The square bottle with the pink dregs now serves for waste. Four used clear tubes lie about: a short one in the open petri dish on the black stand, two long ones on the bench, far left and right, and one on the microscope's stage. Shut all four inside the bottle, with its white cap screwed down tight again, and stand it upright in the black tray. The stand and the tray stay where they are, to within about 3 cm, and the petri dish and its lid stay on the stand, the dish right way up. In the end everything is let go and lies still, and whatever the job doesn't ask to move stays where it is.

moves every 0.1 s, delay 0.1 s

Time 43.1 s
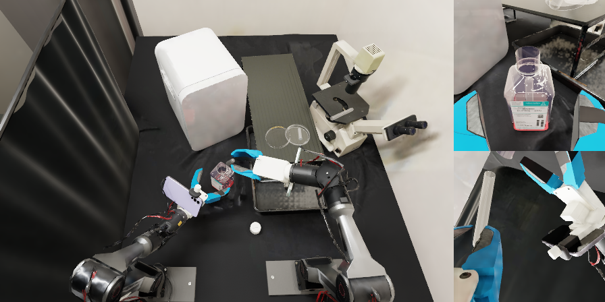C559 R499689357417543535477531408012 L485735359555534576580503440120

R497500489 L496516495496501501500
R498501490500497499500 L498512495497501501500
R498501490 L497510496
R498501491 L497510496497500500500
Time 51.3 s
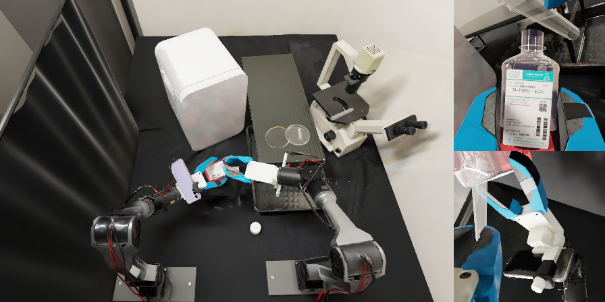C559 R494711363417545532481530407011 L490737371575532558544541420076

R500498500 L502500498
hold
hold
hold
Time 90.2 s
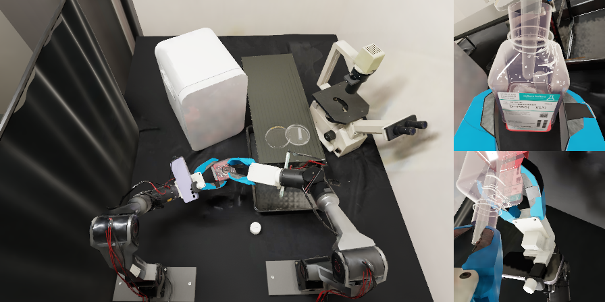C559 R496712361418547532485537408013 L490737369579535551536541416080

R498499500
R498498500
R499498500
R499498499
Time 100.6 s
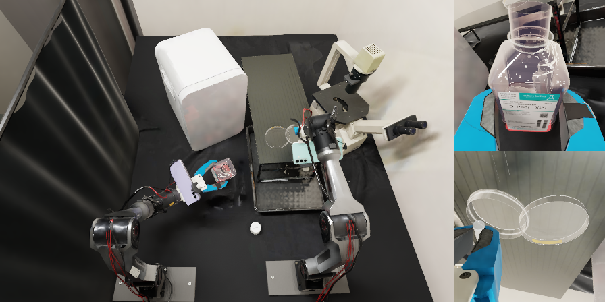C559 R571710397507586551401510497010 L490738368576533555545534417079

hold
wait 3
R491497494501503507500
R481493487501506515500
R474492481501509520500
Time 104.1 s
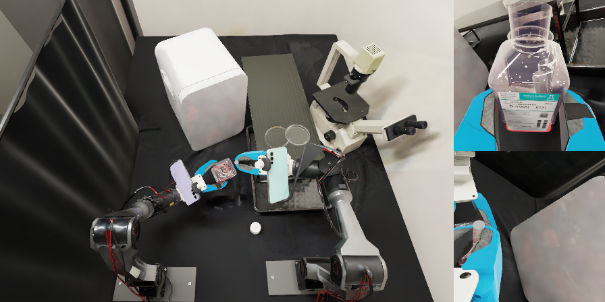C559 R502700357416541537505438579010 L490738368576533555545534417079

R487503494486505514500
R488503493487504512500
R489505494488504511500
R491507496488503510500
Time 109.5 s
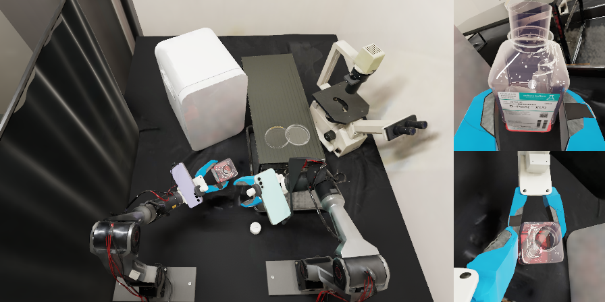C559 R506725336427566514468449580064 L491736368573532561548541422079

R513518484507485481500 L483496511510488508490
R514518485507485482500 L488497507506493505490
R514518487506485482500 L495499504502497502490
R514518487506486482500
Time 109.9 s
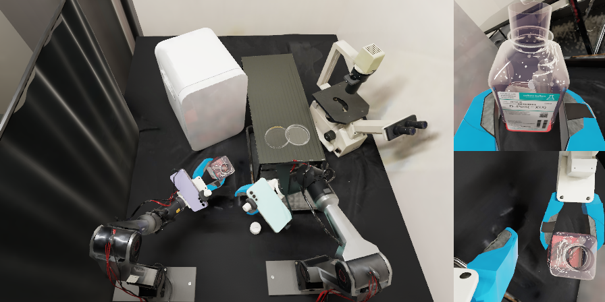C559 R510732330440580506444453569064 L486735371562529573553553433079

R514518489506486482500
R514520489506485483500 L501501499
R514520491506485483500
R514519492506485483500
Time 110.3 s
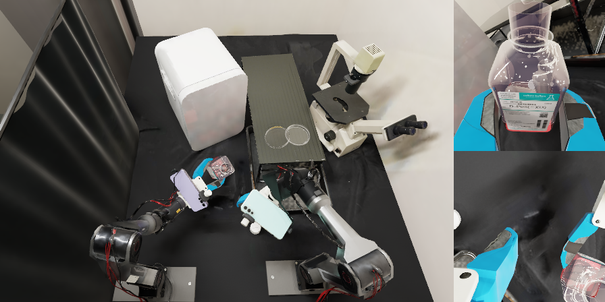C559 R515738325456590501425463554064 L487735370562529573553553434079

R514519493506485483500
R514519494506485483500
R509512499505491488500
R509511499505492490500
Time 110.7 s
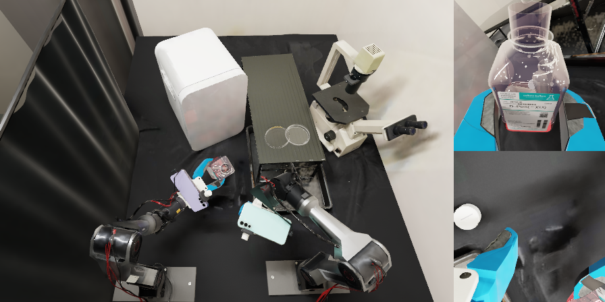C559 R519745320473596498410476537064 L486735370562530573553553434079

R508511498505492490500
R509512498504492490500
R507509500503494492500
R506508501503495494500
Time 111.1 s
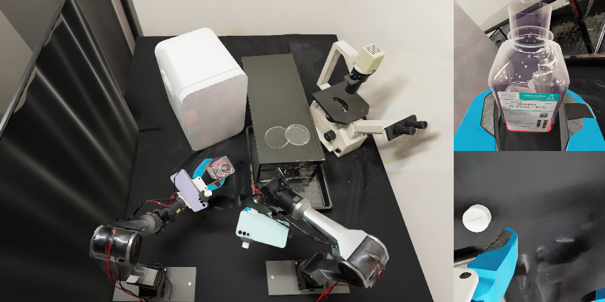C559 R522748319484599499405484527064 L486735370562530573553553434079

R506507501503495494500
R506508500504495494500
R507508500504495494500
R507508501504495494500
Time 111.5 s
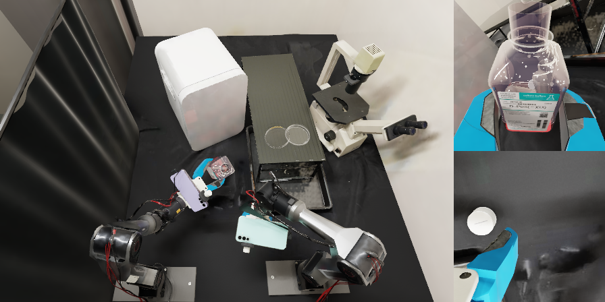C559 R524750317490599500403490520064 L486735370562530573553553434079

R505506502503496495500
R502504504503498497500
R501502505503500498500
R500501505
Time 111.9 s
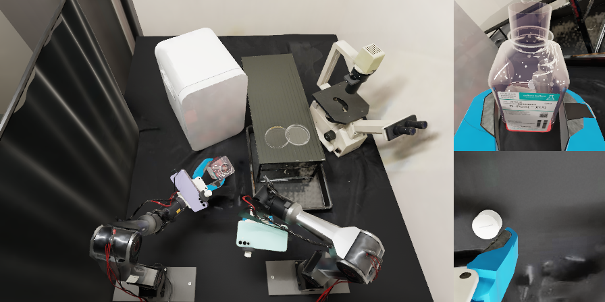C559 R525751316495600501401495516064 L486735370562530573553553434079

R500501505
R500501505
R500500505
R500500503
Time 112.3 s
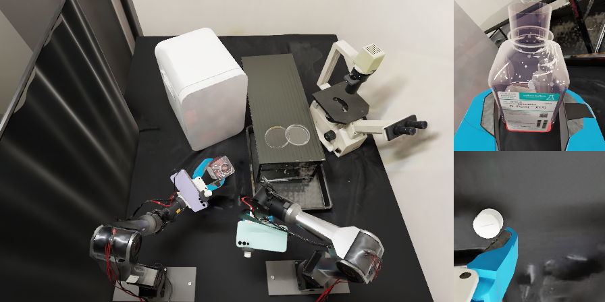C559 R526752317496600502401496516064 L486735370562530573553553434079

hold
hold
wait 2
R501514500498500499500
R502528500497501497500
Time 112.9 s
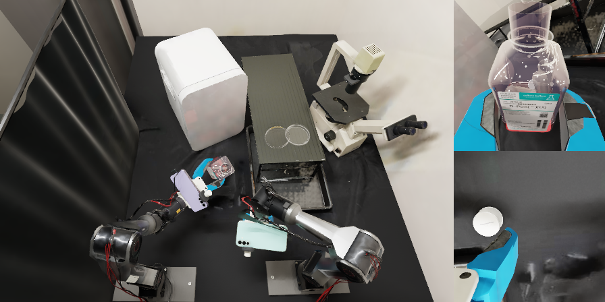C559 R526752317496600503401496516064 L486735370562530573553553434079

R501535500498501498491
R500534500499501499491
R499521501500501501488
R498509501500501501492
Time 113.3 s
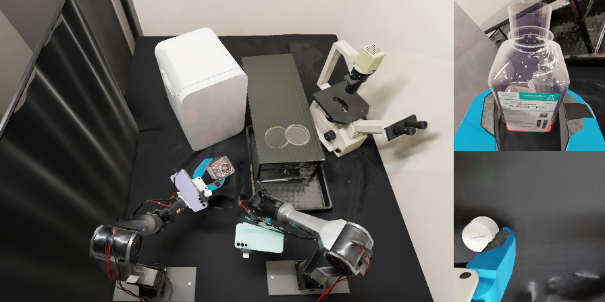C559 R526763317499600501401499516054 L486735370562530573553553434079

hold
hold
hold
hold
R500499500500501500460
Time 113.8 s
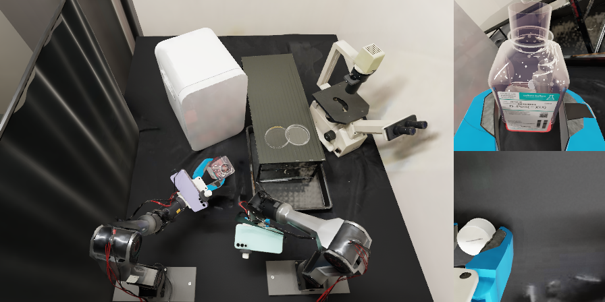C559 R526764317498600501401498516048 L486735370562530573553553434079

R500499501500500500460
R500500501500500500460
R500500500500500500460
R500499500500500500460
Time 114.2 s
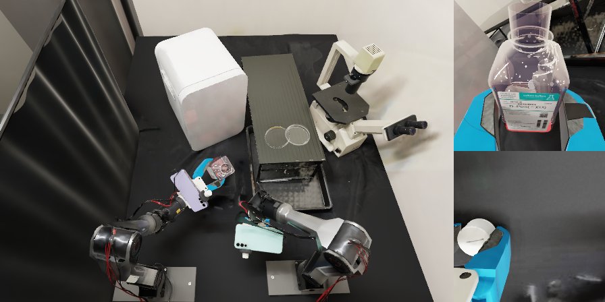C559 R526764317498600501401498517040 L486735370562530573553553434079

R499477501501501502490
R497455503503501504490
R491447510505506507490
R486449515506512509490
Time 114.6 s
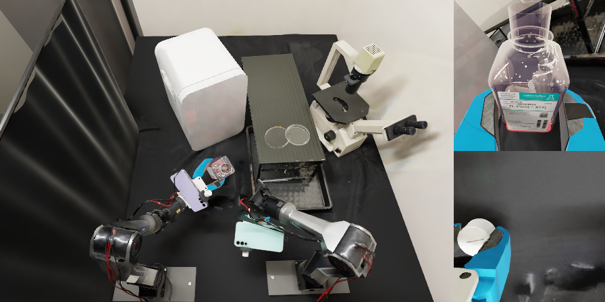C559 R525757319496600503402495518040 L486735370562530573553553434079

R483456520507516511490
R482459523507518512490
R482458524507518513490
R483456525507518513490
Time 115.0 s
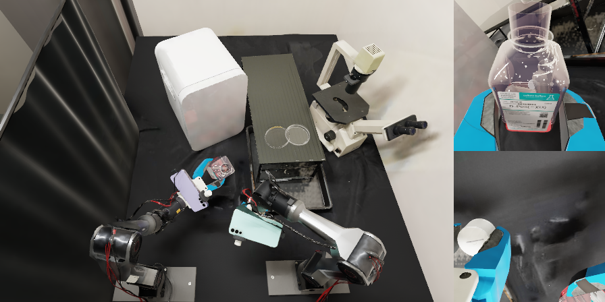C559 R519743326486598513407482533040 L486735370562530573553553434079

R483454526508518513490
R483452526508518513490
R483453528508518513490
R484454532508518513490
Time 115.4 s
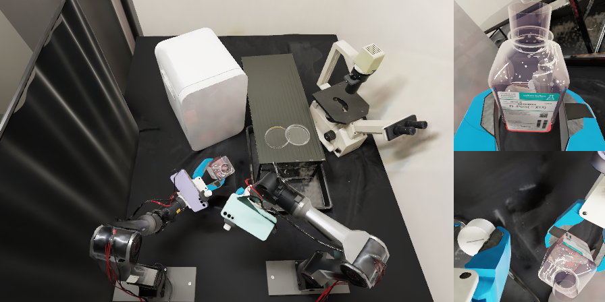C559 R512730334476594524419467549040 L486735370562530573553553434079

R482457536508518513490
R480461539508518513490
R481473534506515510490
R484483528505511507490
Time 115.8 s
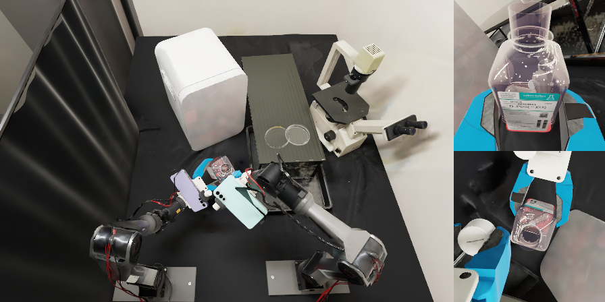C559 R505718345470588537436453561040 L486735370562530573553553434079

R488489522504507505490
R490491517503505504490
R491491514503504504490
R492491513503503504490
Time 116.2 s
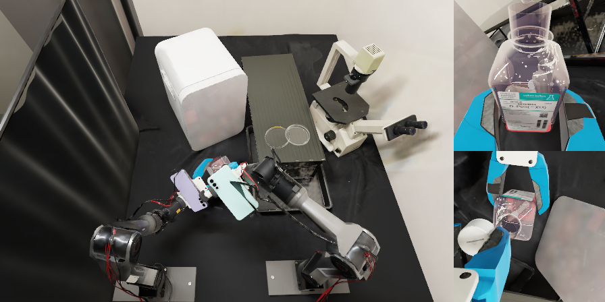C559 R502716351470586542444449565040 L486735370562530573553553434079

R493491512503503503490
R493491512503503503490
R493491512503503503490
R493492510503502503490
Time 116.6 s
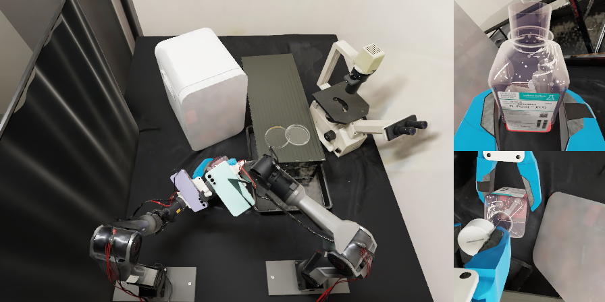C559 R500715354469585544448447567040 L486735370562530573553553434079

R494493508503501502490
R496494506503500501490
R497494504
R496493503
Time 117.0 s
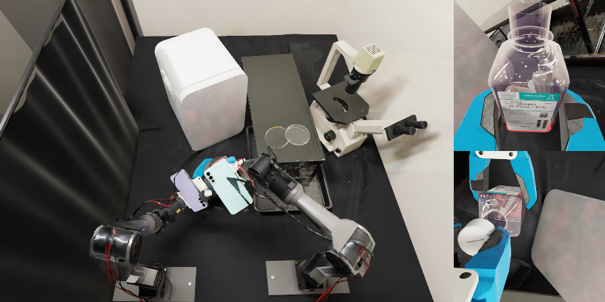C559 R499714356470584545450446568040 L486735370562530573553553434079

R496493503
R496494503
R497495502
R498497501
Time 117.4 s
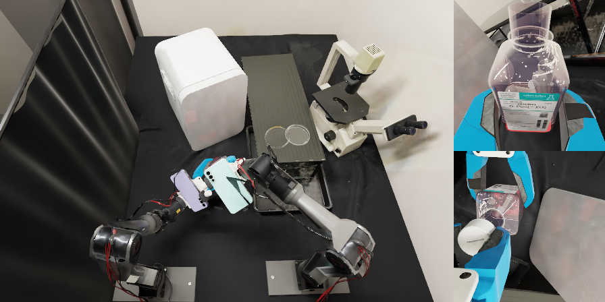C559 R499714357469583546450445567040 L486735370562530573553553434079

R499498501
hold
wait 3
R497502499500500500504
R494505498
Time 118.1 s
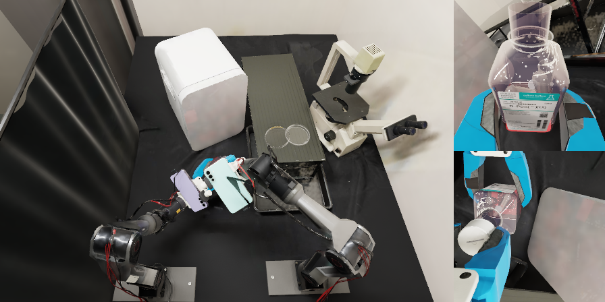C559 R499713357469583546450444566040 L486735370562530573553553434079

R493510501
R494515504
R496519506
R497520506
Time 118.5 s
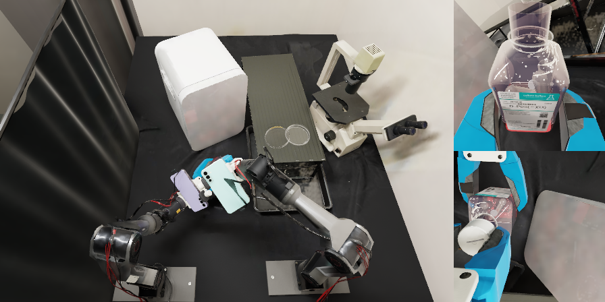C559 R496714358468582547451443565040 L486735370562530573553553434079

R498518506
R498514504 L502496499
R498513504 L504494499
R497513505 L505494499
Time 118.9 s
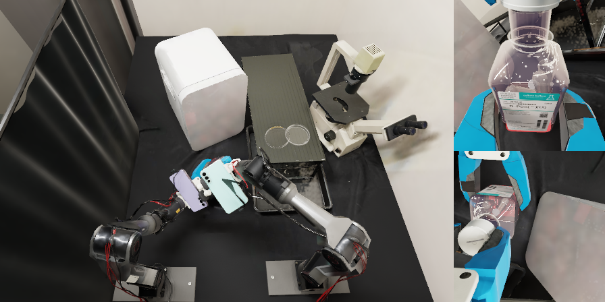C559 R496718359469583547450444566040 L485737371560532573553553434079

R496513506 L505495499
R496513504 L502500499
R497511502 L500503499
R497509501 L500503499
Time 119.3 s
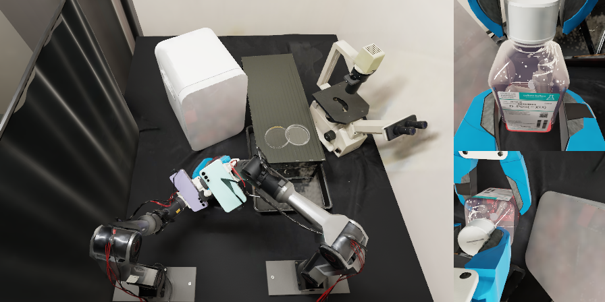C559 R495720360469583547450444565040 L486735371562529573554553434079

R497508501
R498507501
R498507501
R497507501496506505500
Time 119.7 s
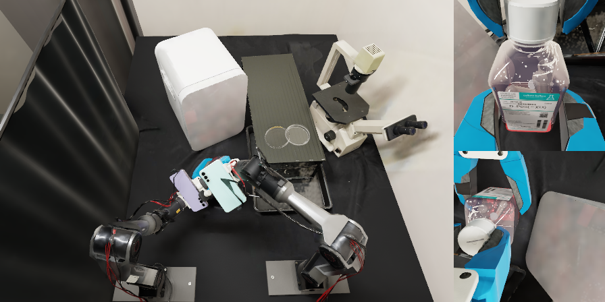C559 R495721361469583547450444566040 L486735371561530573553553434079

R498506501494513508500
R498504501492518511500 L501498500
R499503500491520512500 L501497500
R499502500491521512500 L501497500
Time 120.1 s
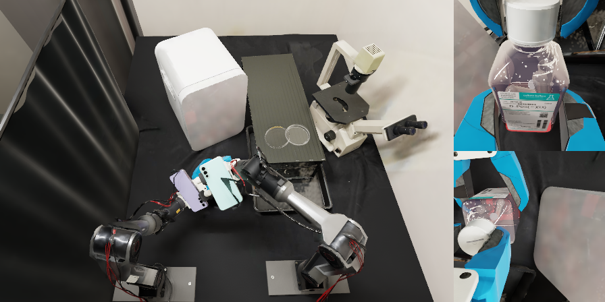C559 R494721361469583547463444574040 L485736370561531573553553434079

R499502500491521512500 L501497500
R500502500487531518500 L501497500
R500502500483541524500 L501497500
R499502500480549528500 L502497500
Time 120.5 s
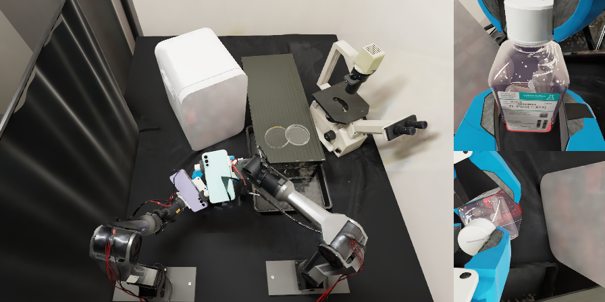C559 R493721361469583547495449586040 L485736370561531573553553434079

R500502499479552530500 L502497500
R500502499478553530500 L502497500
R500502499478553531500 L502497500
R500502499478553531500 L501497500
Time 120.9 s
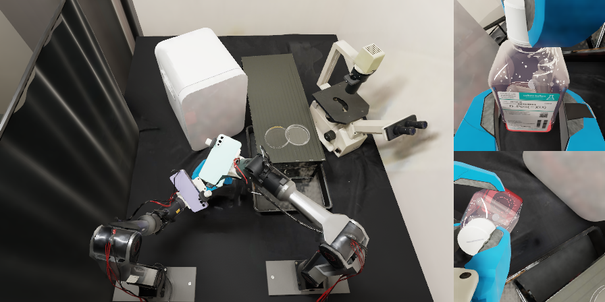C559 R492721361471583547556475579040 L485736370561531573552554434079

R500502500478554532500 L501497500
R500502500484539523500 L501497501
R499501501490525515500 L501496502
R499500501494514509500 L500495502
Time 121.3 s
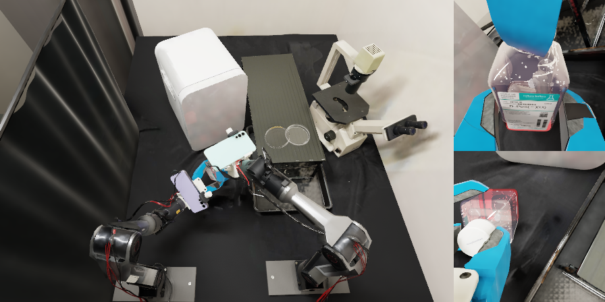C559 R492721361471584546588503548040 L486737370561532572551554433079

R499499500495510507500 L500495502
R499500500496509506500 L501495502
R499500500496509506500 L501496502
R499500500496509506500 L501496502
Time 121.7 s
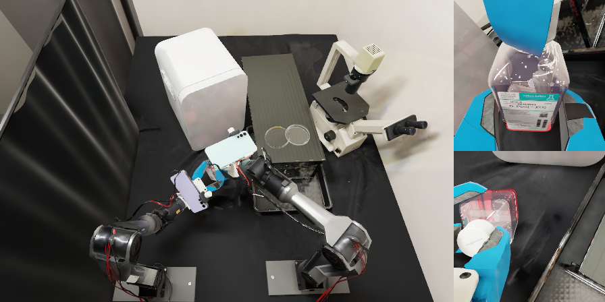C559 R492721362471584547589505546039 L486737370561532572551554433079

R499500500496508506500 L500496502
R498499500496508505500 L500496502
R499499500497507505500 L500495502
R499499500497506504500 L500496502
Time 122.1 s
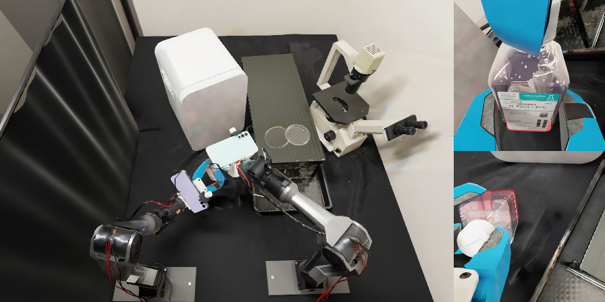C559 R492721362471584547590507543040 L486737370561532572551554433079

R498499500498504503500 L500496502
R498499500 L500496502
R498499499 L499497502
R498499499 L500497501
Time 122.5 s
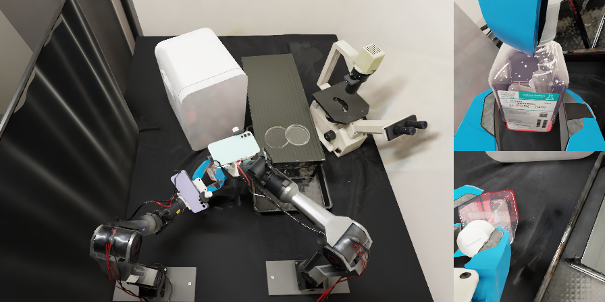C559 R492721362472584547592510538040 L486737370562532572551553433079

R498499499 L499497501
R498500499 L500497501
R498500499 L500497501
R498500499 L499498501
L500498501
L500498501
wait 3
R499500499500499500522
R499500499500499500522
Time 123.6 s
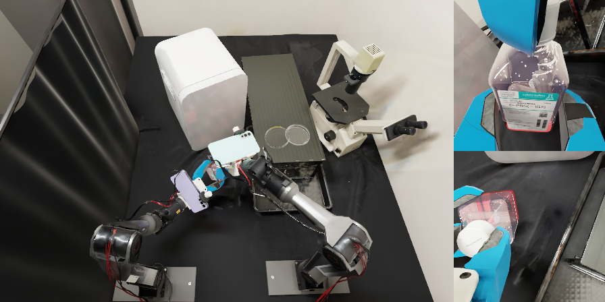C559 R492720363471583547593513535044 L486736370562530573553553433079

R502502498502495496512 L499504500
R508507497503491491500 L497514498498501505490
R508507497503491491500 L497513497498501505490
R508507497503492492500 L497513497498501505490
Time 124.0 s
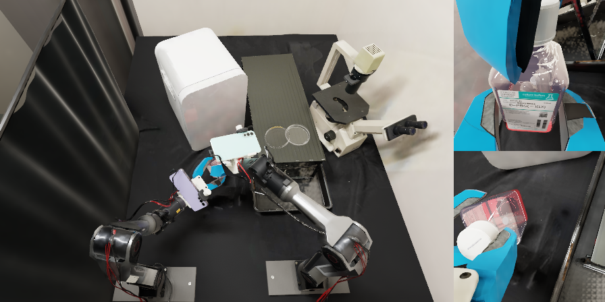C559 R490719363468582547593519531061 L487733371562526574555552435079

R512494491502495494500 L497513498498501505490
R515479485501497495500 L497511498498500504490
R515475486501498497500 L496509499498499503490
R524473489500503501500 L494510500497498502490
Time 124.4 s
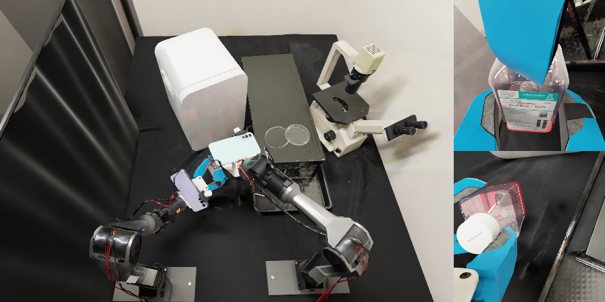C559 R492719359471585544593513536061 L488733370563527572553554434079

R534474493500507504500 L494512500497498502490
R538478494498509505500 L495511500497498502490
R544485494497511506500 L496508500
R545489492497512506500 L497507499
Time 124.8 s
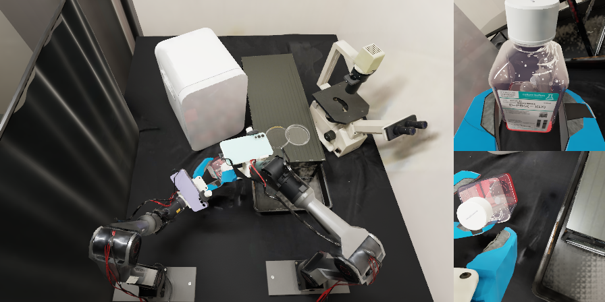C559 R501713355472585543594517529061 L487734370562529573552554434079

R545490492497513506500 L499504499
R545490492498513505500 L501502498
R546491493499513505500 L501503498
R545492493499513504500 L501503498
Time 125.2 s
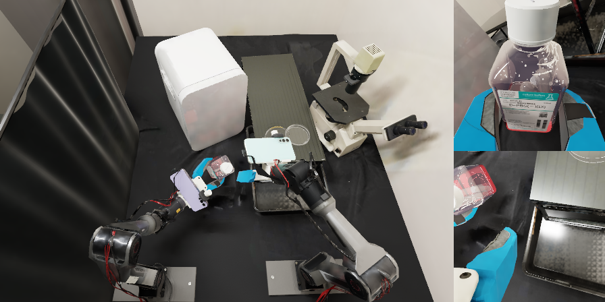C559 R518712352473586543596524511061 L486734371562529573553554434079

R545493493500513504500 L509503486497501498490
R544493493501513503500 L517503473494501496490
R545493493502513503500 L523502465492501495490
R545494493503514502500 L523497463492501494490
